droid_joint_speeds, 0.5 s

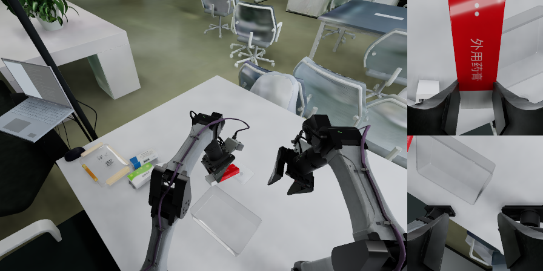R joints -4 83 92 -87 -19 19, 238 -180 254, 22 31 -92, -33 -87 -37, 66. L joints -26 127 127 -86 22 32, 348 11 152, -12 -35 -93, -84 -47 28, 39. Camera -96 73 837, 70 -2 -72, -4 -100 -1

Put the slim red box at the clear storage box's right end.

[0.10, -0.29, -0.42, 0.31, -0.32, 0.63, 0.36, 0.04, -0.28, -0.52, -0.03, 0.28, -0.31, 0.62]
